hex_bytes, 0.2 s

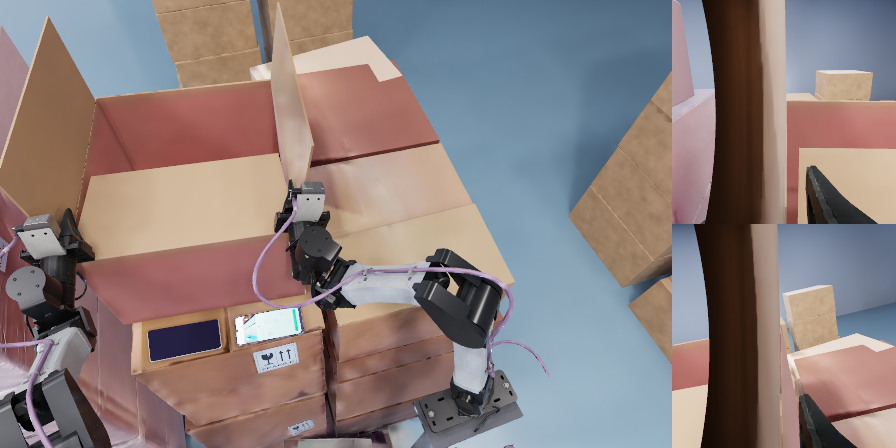R -79 692 579, -14 -15 98, 96 20 17, 20. L -522 684 498, -20 -17 97, 98 0 20, 20. Camera 1024, 0 82 57, 100 0 0

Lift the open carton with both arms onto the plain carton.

7FD7F37FE80D809812FFF7F67F58038117F9805FFF
